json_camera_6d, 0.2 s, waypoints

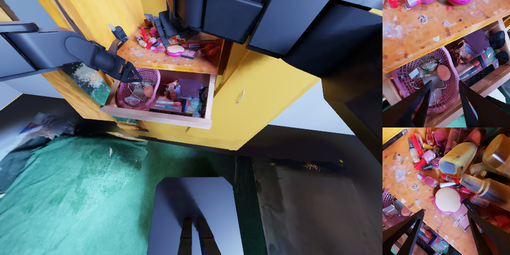R -58 -327 406, -24 -8 97, 88 -44 19, 86. L -216 -196 412, 42 3 91, 78 50 -38, 52. Base. Camera 247, 0 -50 -87
{"right": {"position": [-0.058, -0.327, 0.406], "rotation": [-0.413, -0.893, -0.177, 0.877, -0.443, 0.186], "gripper": 0.086}, "left": {"position": [-0.216, -0.196, 0.412], "rotation": [0.462, -0.866, -0.192, 0.779, 0.500, -0.378], "gripper": 0.052}, "base": [0.000, 0.000, 0.000]}

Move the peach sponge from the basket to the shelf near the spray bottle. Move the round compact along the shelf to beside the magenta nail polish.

{"right": {"position": [-0.059, -0.329, 0.413], "rotation": [-0.384, -0.906, -0.176, 0.892, -0.414, 0.184], "gripper": 0.087}, "left": {"position": [-0.212, -0.195, 0.416], "rotation": [0.462, -0.866, -0.192, 0.779, 0.500, -0.378], "gripper": 0.053}, "base": [0.000, 0.000, 0.001]}
